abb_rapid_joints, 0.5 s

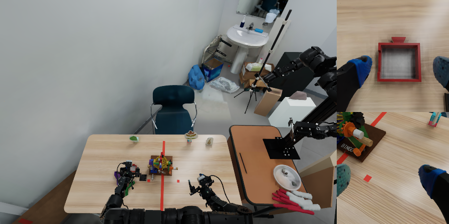R joints -3 88 -58 108 66 -5 32, 253 -225 195, 81 40 -43, 45 -89 0, 75. L joints -15 -27 27 58 -35 4 18, 379 211 34, 71 -4 -71, -6 -100 0, 71. Camera -68 -62 1273, 62 0 -78, -1 -100 -1
T_ROB_R: MoveAbsJ [-2.7,88.3,-58.0,107.6,65.7,-5.0,32.2], vmax, fine, tool0;
T_ROB_R: g_MoveTo 75.0;
T_ROB_L: MoveAbsJ [-15.3,-27.1,27.4,57.7,-35.0,3.8,17.8], vmax, fine, tool0;
T_ROB_L: g_MoveTo 71.1;

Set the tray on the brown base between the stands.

T_ROB_R: g_MoveTo 75.4;
T_ROB_L: MoveAbsJ [-19.6,-24.2,28.5,48.6,-34.0,1.4,14.4], vmax, fine, tool0;
T_ROB_L: g_MoveTo 72.1;
